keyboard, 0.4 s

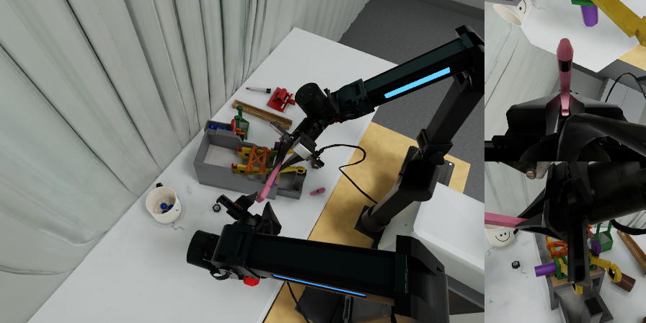R 82 631 361, -64 44 -63, 77 41 -49, 11. L 36 604 260, 28 45 85, 75 45 -48, 35. Camera 874, -1 86 52, 100 1 0

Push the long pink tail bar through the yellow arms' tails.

R> x11 L> d1 f2 w4 x4
